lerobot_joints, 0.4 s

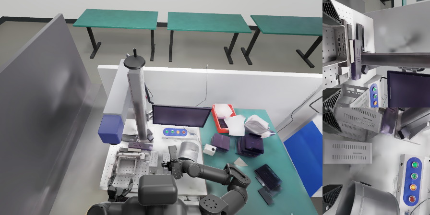R joints -51 -51 67 -140 -125 20 -90, 360 -88 196, 49 8 -87, 16 -99 -1, 92. L joints 73 9 6 -148 8 -2 -3, 261 226 191, 95 -12 -29, -13 -99 1, 108. Camera -72 -17 1323, 63 2 -77, 5 -100 2
{"right_j1.pos": -51.3, "right_j2.pos": -51.4, "right_j3.pos": 67.4, "right_j4.pos": -139.7, "right_j5.pos": -125.1, "right_j6.pos": 20.1, "right_j7.pos": -89.7, "right_grip.pos": 86, "left_j1.pos": 72.7, "left_j2.pos": 9.5, "left_j3.pos": 6.0, "left_j4.pos": -147.5, "left_j5.pos": 7.6, "left_j6.pos": -2.3, "left_j7.pos": -3.0, "left_grip.pos": 100}

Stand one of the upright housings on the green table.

{"right_j1.pos": -57.1, "right_j2.pos": -48.9, "right_j3.pos": 75.6, "right_j4.pos": -138.8, "right_j5.pos": -125.1, "right_j6.pos": 14.7, "right_j7.pos": -89.9, "right_grip.pos": 85, "left_j1.pos": 72.7, "left_j2.pos": 9.5, "left_j3.pos": 6.0, "left_j4.pos": -147.5, "left_j5.pos": 7.6, "left_j6.pos": -2.3, "left_j7.pos": -3.0, "left_grip.pos": 100}
